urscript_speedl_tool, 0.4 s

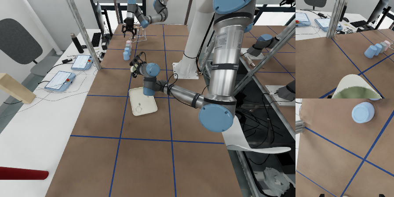R -199 611 1185, -17 85 -50, 89 35 30, 88. L -100 627 729, -42 59 69, 63 -35 69, 76. Camera 914, -1 82 58, 100 1 0

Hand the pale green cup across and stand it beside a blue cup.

speedl(in_tool([-0.123, -0.033, -0.088, 0.16, -0.26, -0.37]), a=5) # right
rq_move(0) # right
speedl(in_tool([0.131, 0.141, 0.068, -0.52, 0.48, 0.14]), a=5) # left
rq_move(149) # left
